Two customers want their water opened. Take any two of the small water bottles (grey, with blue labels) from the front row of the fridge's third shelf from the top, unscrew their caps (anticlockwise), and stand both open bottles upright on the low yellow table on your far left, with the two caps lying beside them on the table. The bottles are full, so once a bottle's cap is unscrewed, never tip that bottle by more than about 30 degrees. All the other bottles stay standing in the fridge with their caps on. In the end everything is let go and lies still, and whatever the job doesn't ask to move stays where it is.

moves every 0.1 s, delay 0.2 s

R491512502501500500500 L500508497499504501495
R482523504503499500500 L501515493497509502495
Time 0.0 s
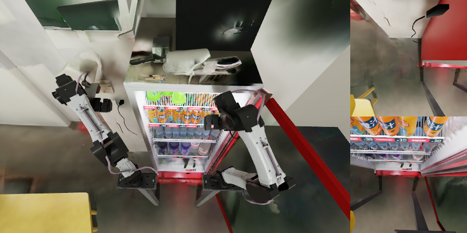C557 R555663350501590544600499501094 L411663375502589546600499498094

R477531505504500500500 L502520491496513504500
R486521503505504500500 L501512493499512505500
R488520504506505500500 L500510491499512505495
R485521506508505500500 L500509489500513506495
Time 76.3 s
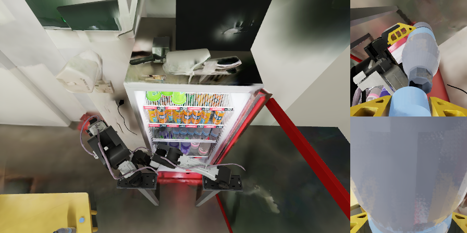C557 R412770348404522518518500598054 L416730347502600497425504567029

L496495504
L498497502
L499498501
L499498500
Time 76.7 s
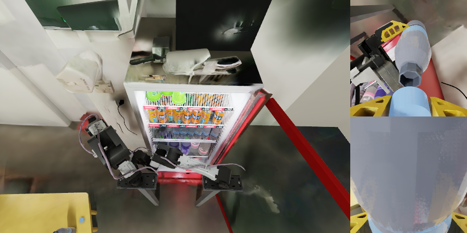C557 R412770348404522518519500598054 L414729349501600499425501566029

hold
hold
hold
hold
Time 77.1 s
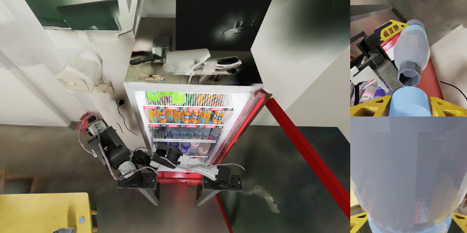C557 R412770348404522518519500598054 L414728349500600499425501566029

L498500501
L493501503500501501490
L486503507500502501490
L478507509500504501490
L469513511500506501490
L461518512500507502490
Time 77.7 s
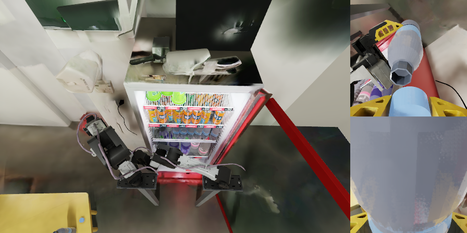C557 R412770348404522518519500598054 L412727350499600501424499565029

L454521513500509502490
L447526511500510502490
L440531509500512503490
L435537505499513504490
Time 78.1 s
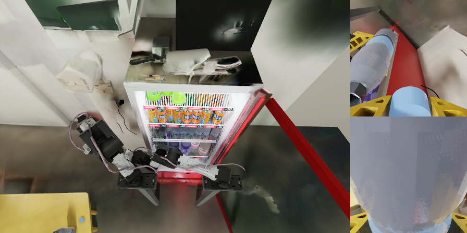C557 R412770348404522518519500598054 L400730355496600504425495566029

L432544500499514504490
L429551493498515505490
L428558484497516505490
L429565476496517505490
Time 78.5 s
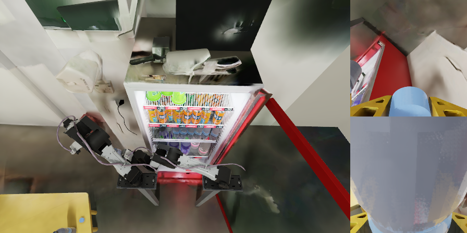C557 R412770348404522518519500598054 L373741358489599508431487571029

L431571468495517506490
L435577459494517506490
L442583451493517506490
L450587444492517506490
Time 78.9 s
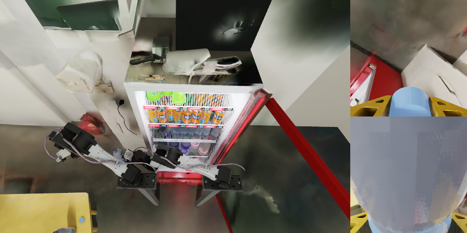C557 R412770348404522518519500598054 L348757352481598509439481577029

L460590438491517505490
L471592434490517505490
L480592433489516505490
L492591432489516504490
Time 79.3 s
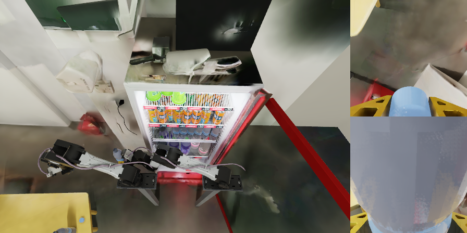C557 R412770348404522518519500598054 L324784332470595507451479584029

L503589433488515503490
L512586435488515502490
L520581440488514502490
L526576446488513501490
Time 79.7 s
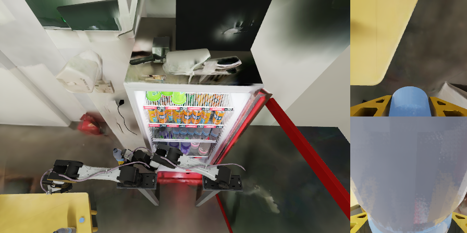C557 R412770348404522518519500598054 L317810308462592502461482590029

L531570453488512500490
L533563459489512500490
L534556465490510500490
L534549471491509499490
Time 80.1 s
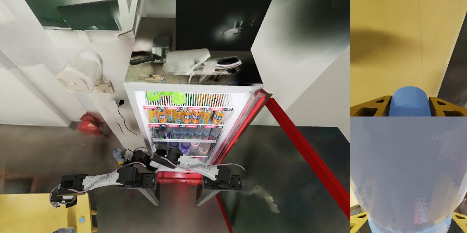C557 R412770348404522518519500598054 L321831289457590496469490594029

L532542479492508498490
L528534486493507498490
L522526493495506498490
L518519498497504498490
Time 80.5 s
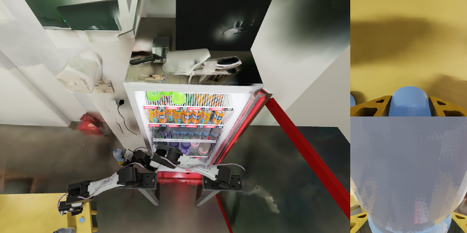C557 R412770348404522518519500598054 L327842278455589491474496596029

L515516501498503498490
L515515503498502498490
L515515503498502498490
L517516503499502497490
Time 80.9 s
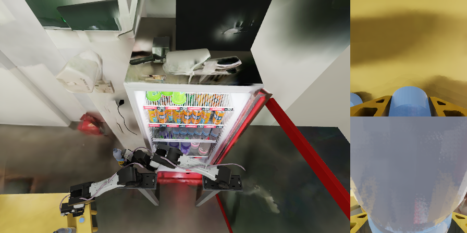C557 R412770348404522518519500598054 L328844276454588491476498597029

L518517504499502497490
L517515504499501497490
L512511502
L506505501
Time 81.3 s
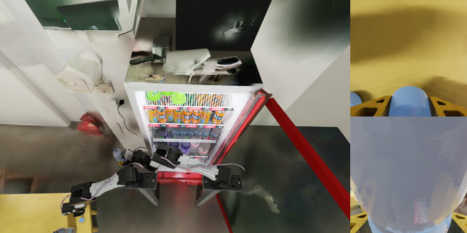C557 R412770348404522518519500598054 L329845276454588491478499597029

L502501500
hold
hold
hold
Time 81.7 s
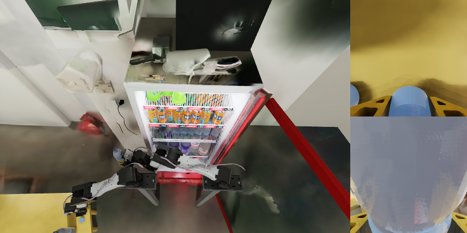C557 R412770348404522518519500598054 L332848277455589490478500598029

hold
L501501501500500500518
L501501502500501500518
L501501501500500500516
L502501501
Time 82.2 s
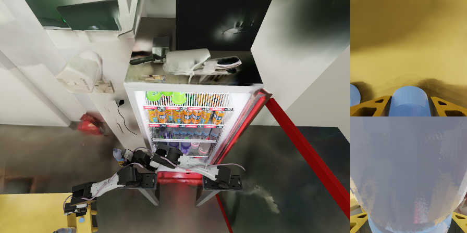C557 R412770348404522518519500598054 L332848276455589490478500598037

hold
hold
L502476501501500498500
L506453502501500495500
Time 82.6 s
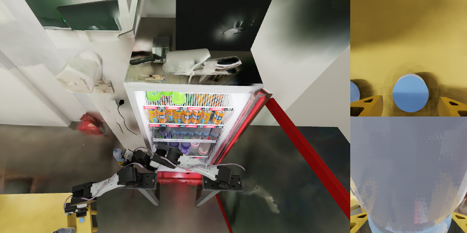C557 R412770348404522518519500598054 L333848277456589490478500598046

L503430505501503495500
L474431498499502504500
L468424499499504507500
L488428510500508505500
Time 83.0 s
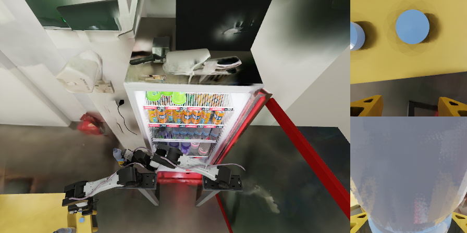C557 R412770348404522518519500598054 L345841279468594492478500598046

L510429521500512501500
L514430528500516502500
L514430532501518503500
L514430533501519504500
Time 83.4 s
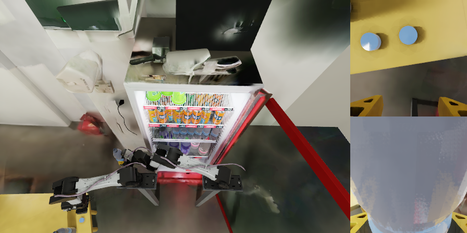C557 R412770348404522518519500598054 L348822282467594493485502599046

L514432534501519505500
L516433535502520505500
L517434536502520504500
L518434536502520505500
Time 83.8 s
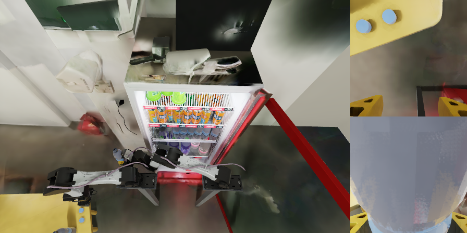C557 R412770348404522518519500598054 L359803292468595499502502600046

L518435536502520505500
L522436536502520504500
L524438537503519503500
L524438537503519504500
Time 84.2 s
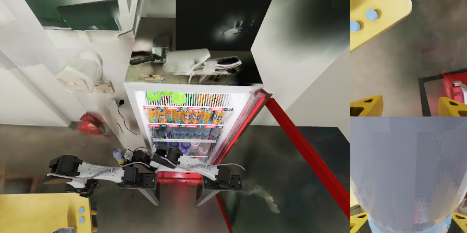C557 R412770348404522518519500598054 L370784302469595505522502598046

L524439537503519504500
L525439537503519504500
L525440538503519504500
L526440538504518505500
